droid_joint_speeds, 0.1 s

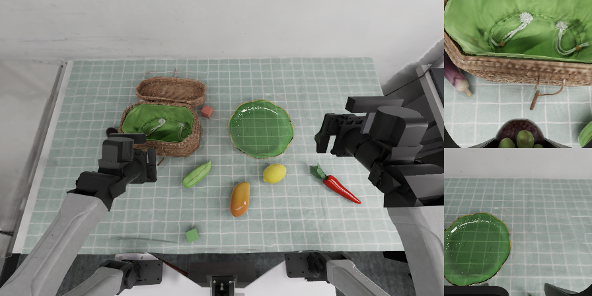R joints 0 74 76 -43 1 1, 344 -303 237, 75 -2 -66, -2 -100 1, 74. L joints -11 81 57 -37 -5 -8, 303 246 91, 49 -2 -87, -4 -100 0, 57. Camera 149 0 755, 33 -1 -94, -4 -100 0

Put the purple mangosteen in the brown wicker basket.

[0.00, 0.00, 0.00, 0.00, 0.00, 0.00, 0.00, 0.01, 0.00, -0.01, 0.00, 0.00, 0.00, 0.78]
